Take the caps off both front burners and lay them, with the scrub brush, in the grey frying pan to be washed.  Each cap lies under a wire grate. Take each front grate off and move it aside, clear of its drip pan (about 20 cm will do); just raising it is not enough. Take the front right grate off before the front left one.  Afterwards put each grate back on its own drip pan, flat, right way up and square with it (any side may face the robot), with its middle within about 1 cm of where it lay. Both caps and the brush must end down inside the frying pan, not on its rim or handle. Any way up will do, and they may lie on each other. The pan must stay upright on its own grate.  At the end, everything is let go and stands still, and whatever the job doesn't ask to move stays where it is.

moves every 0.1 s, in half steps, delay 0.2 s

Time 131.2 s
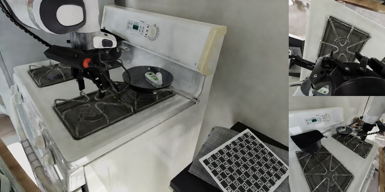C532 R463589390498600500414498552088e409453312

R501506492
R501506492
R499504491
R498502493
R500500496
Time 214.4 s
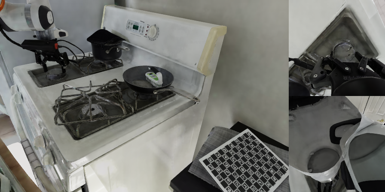C532 R400604464500600500400500508088e412471367

R500498506
R501498503
R500498500
hold
hold
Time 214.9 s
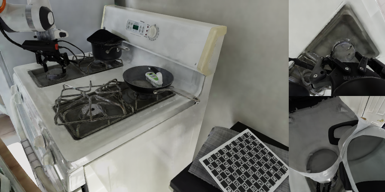C532 R400604465500600500400500509088e412472368

hold
R501500496498500499477
R501500496498500499477
R501500496498500499480
R501500496498500499482
R501500496498500499482
R501500496498500499482
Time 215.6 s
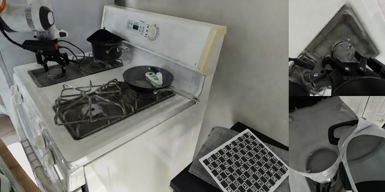C532 R400604465500600500400500509084e412472368

hold
hold
hold
hold
R503486499
R503474497
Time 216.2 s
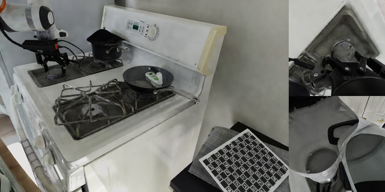C532 R400604465500600500400500509084e412472368

R513446494
R521422491
R539410481504504501490
R556410470503508503490
R569426458502512505490
